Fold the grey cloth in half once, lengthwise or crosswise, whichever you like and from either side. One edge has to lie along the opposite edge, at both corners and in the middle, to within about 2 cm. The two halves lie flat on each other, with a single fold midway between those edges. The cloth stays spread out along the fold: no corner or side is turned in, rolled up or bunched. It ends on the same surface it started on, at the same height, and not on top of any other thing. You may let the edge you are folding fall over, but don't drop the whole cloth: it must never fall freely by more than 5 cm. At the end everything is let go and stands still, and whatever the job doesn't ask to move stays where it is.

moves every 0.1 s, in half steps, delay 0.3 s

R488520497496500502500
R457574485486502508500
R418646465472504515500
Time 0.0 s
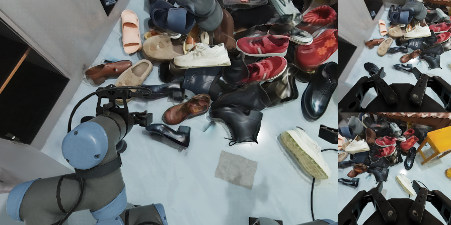C573 R613665285506587549599499488087 L462665300506588548600498491088

R394706436458508518500
R388734407449512518500
R403736383446516511500
R428712374451518503500
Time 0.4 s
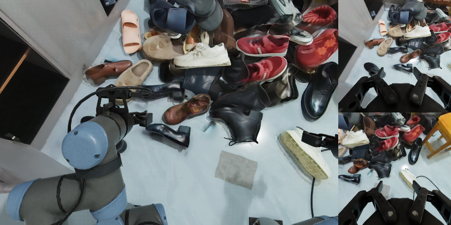C573 R603682281502592539599504486087 L462665300506588548600498491088

R456668385460516496500
R477608420474510496500
R492548464489504498500
R498512492
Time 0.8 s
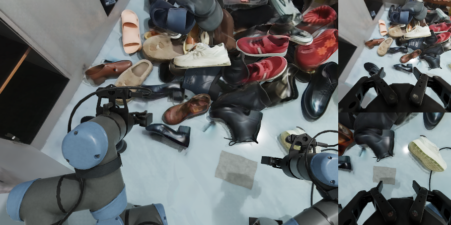C573 R587722260498600508597503475087 L462665300506588548600498491088

hold
hold
hold
R498510503
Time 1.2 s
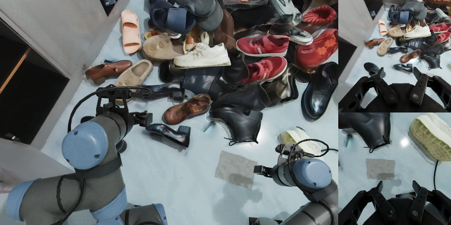C573 R585732253500600501596500472087 L462665300506588548600498491088

R490536508500502500500
R482570514498504499500
R480600513498506499500
R483614508498506499500
R489616498500506500500
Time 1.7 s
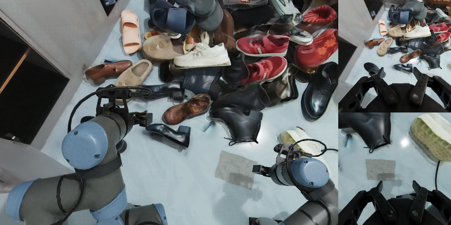C573 R584736254500600501596500472087 L462665300506588548600498491088

R495606490500506500500
R500584486
R502554489
R501522494
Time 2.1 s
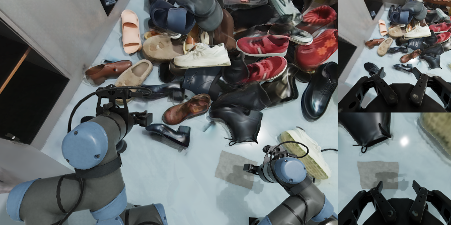C573 R581756255500600500595500468087 L462665300506588548600498491088

R501506498
hold
hold
hold
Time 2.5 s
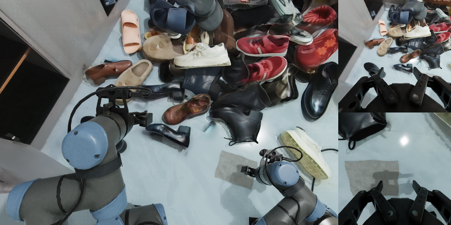C573 R581765253500600500594500467087 L462665300506588548600498491088

hold
R500502500500502500471
R500504500500502500471
R500506500500502500473
R500504500500500500490
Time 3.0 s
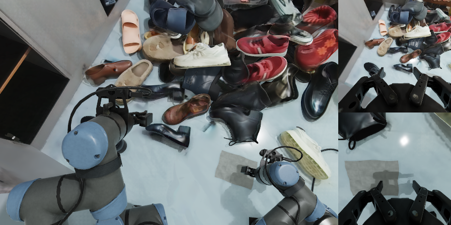C573 R581765253500600500594500467086 L462665300506588548600498491088

R500504500500500500471
R499504502500500500471
R499506502500500500474
R500504500500500500490
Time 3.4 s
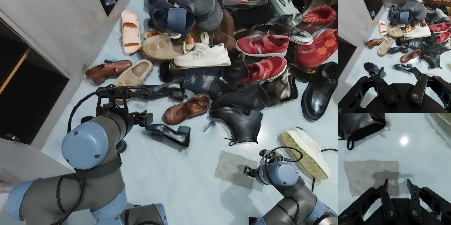C573 R581765253500600500594500466057 L462665300506588548600498491088

R500502500500498500470
R500500500500498500470
R500500500500500500473
R500500500500500500489
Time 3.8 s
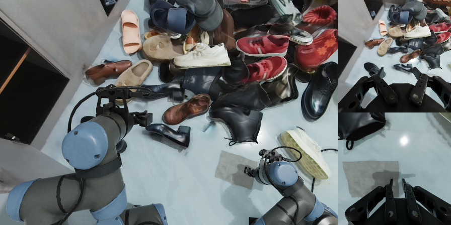C573 R581766254500600500594500466028 L462665300506588548600498491088

R500500500500500500491
R500500500500500500491
R500500500500500500491
hold
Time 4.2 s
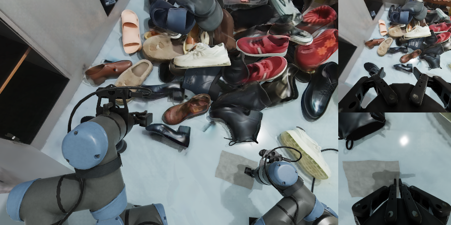C573 R581766254500600500594500466008 L462665300506588548600498491088

hold
hold
hold
hold
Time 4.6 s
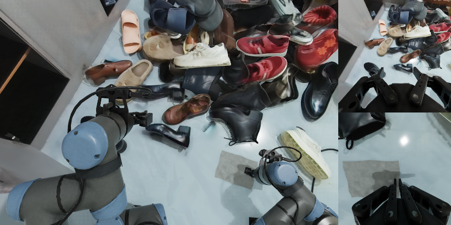C573 R581766254500600500594500466008 L462665300506588548600498491088

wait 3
R497488501
R494478501
R491468504
R491470504
R490468505
R490468505499500497491
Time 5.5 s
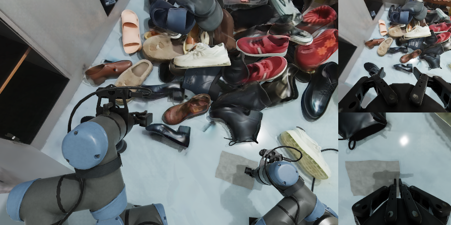C573 R581764253500600500594500466009 L462665300506588548600498491088

R487468506499500494491
R485470505497500493491
R484472507497500493491
R484474507497500493491
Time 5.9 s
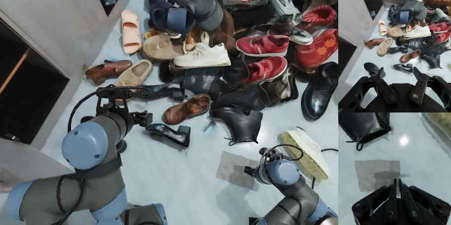C573 R579758254501600500594499466009 L462665300506588548600498491088

R481476507496500491491
R480476506497500489491
R479476508496500488491
R479478508496500488491
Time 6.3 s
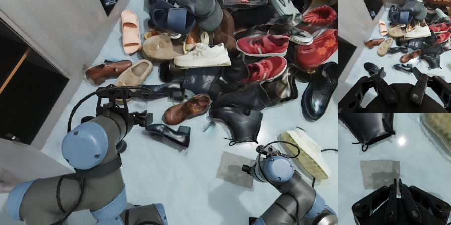C573 R577754255506600498594494466009 L462665300506588548600498491088

R478480510496500488491
R476482508496500488491
R476482508496500488491
R473484509494500487491
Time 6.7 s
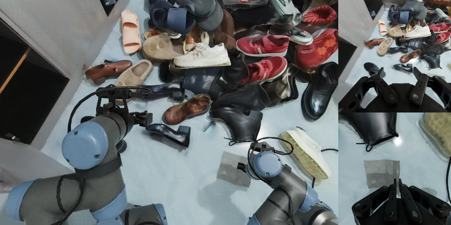C573 R573750256513599495593486467009 L462665300506588548600498491088

R473486509495500485491
R472488511495500485491
R473492509497500486491
R470494510496500488491
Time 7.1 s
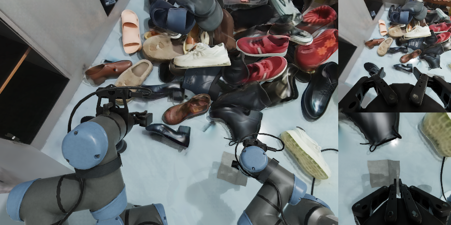C573 R568747258521597492592477467009 L462665300506588548600498491088

R470496510496500488491
R469496511494500487491
R472500511496500488491
R470504510496500488491
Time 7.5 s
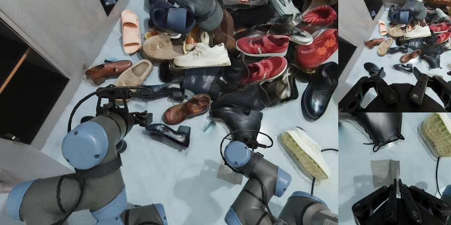C573 R564745260530595489589469468009 L462665300506588548600498491088

R470506510496500488491
R470508510496500488491
R472510511497500489491
R473512509496500491491
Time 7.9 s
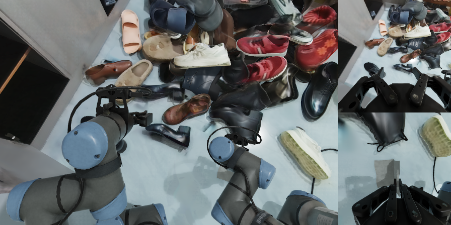C573 R558745262537592487587461469009 L462665300506588548600498491088

R473514509498500492491
R476516508497500493491
R476518508499500494491
R476518508498500496491
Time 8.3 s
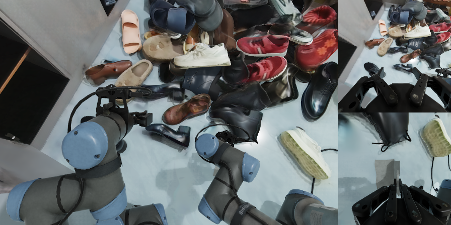C573 R553747263543589485584454470009 L462665300506588548600498491088

R476520508498500496491
R477522507
R477524507
R478522505
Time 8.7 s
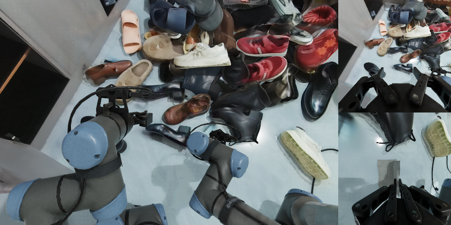C573 R549751265546587483582451470009 L462665300506588548600498491088

R485514505
R485510505
R482510506
R480512506
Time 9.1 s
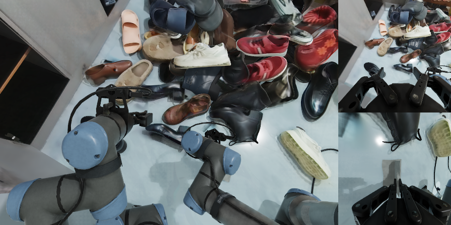C573 R546755266547587483582450471009 L462665300506588548600498491088

R482510506
R483508504
R483508504
R486508503
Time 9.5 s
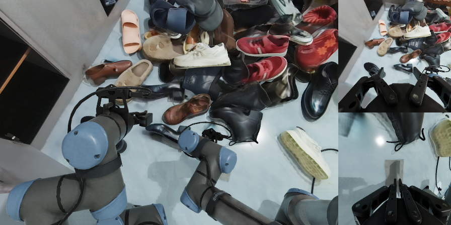C573 R543756267547587483582450471009 L462665300506588548600498491088

R488508504
R489506503
R489506503
R490506501
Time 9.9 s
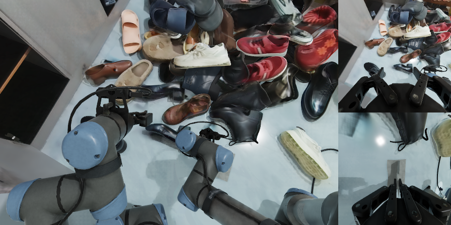C573 R541758268547587483582450471009 L462665300506588548600498491088

R490506501
R492506502
R492504502
R493504503
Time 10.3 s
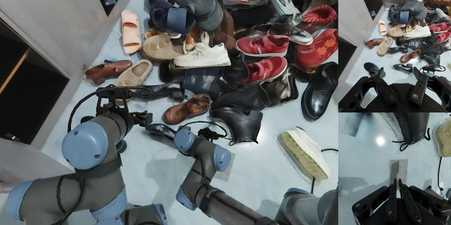C573 R540759268547587483582450471009 L462665300506588548600498491088

R494504501
R494506501
R494504501
R494504501
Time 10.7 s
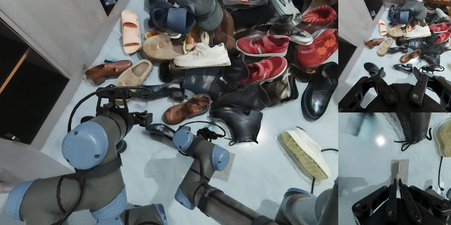C573 R539760269547587483582450471009 L462665300506588548600498491088

R494504501
R496506500
R494506499
R494504499
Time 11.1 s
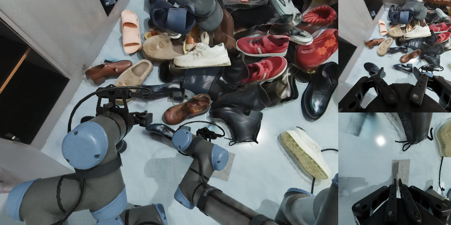C573 R538761269547587483582450471009 L462665300506588548600498491088

R496504500
R494504501
R494504501
R497502501
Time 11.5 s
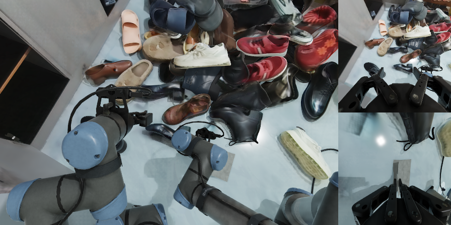C573 R537761269547587483582450471009 L462665300506588548600498491088

hold
hold
hold
R497500501500500500531
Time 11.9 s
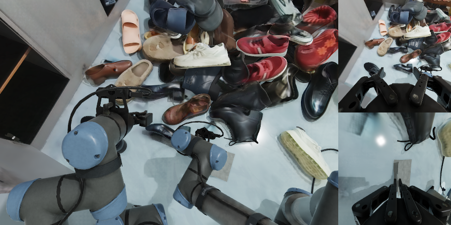C573 R537762269547587483582450471009 L462665300506588548600498491088

R497498501500500500531
R494494501500500500540
R494490501500500500529
R497482501505500508521
R500474500507500516509
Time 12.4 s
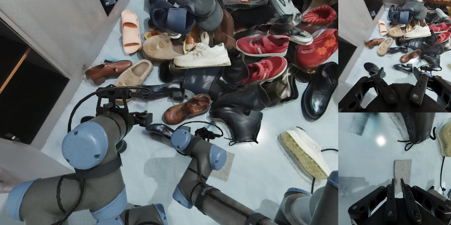C573 R537762269547587483582450471027 L462665300506588548600498491088

R504470498508500521511
R503470499507500523506
R506472499508500521511
R506472499508500521505
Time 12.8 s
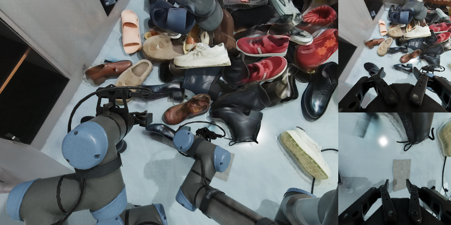C573 R536758269542590485584456469054 L462665300506588548600498491088

R506472499508500521510
R504470500507500523505
R504470500508500524510
R504470498508500521505
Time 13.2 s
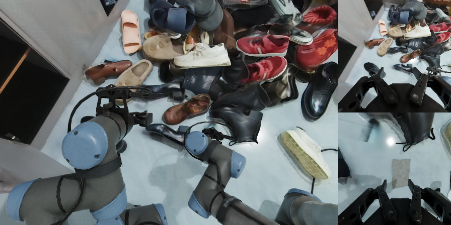C573 R537753269529595490590469468066 L462665300506588548600498491088

R504472498508500521511
R504472498508500521506
R504472500510500522511
R506470499510500522505
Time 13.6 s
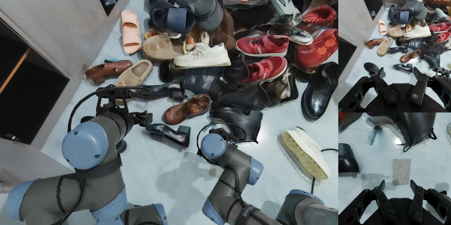C573 R537748269515599494593484467076 L462665300506588548600498491088

R503480499505500515505
R503492499501500506500
hold
hold
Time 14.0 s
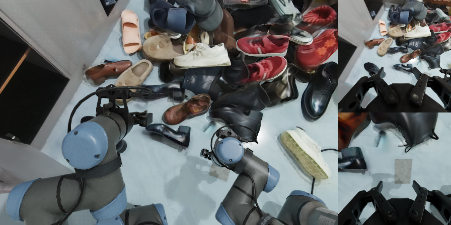C573 R538743269501600500594499466087 L462665300506588548600498491088

hold
hold
hold
hold
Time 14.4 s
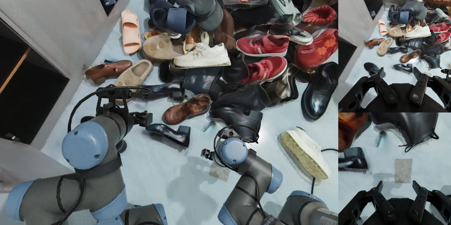C573 R538742269500600500594500466087 L462665300506588548600498491088

hold
hold
hold
hold
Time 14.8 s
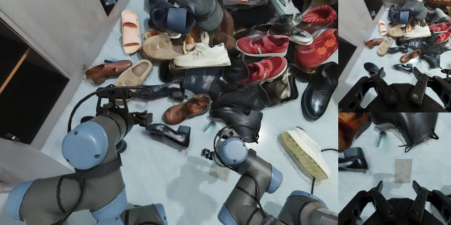C573 R538742269500600500594500466087 L462665300506588548600498491088

hold
hold
hold
hold
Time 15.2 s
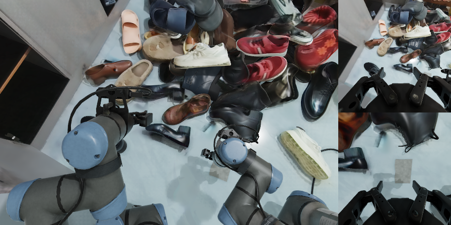C573 R538742269500600500594500466087 L462665300506588548600498491088

done
